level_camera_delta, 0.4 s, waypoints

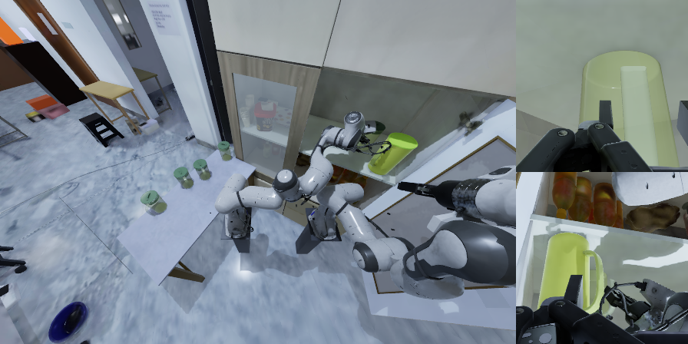R 521 443 280, 18 76 62, -96 0 28, 89. L 654 654 790, 60 71 37, -51 -1 86, 52. Camera 1104, -1 78 63, 100 1 0

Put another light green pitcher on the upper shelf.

R500500500500500500500 L503489496500502498499
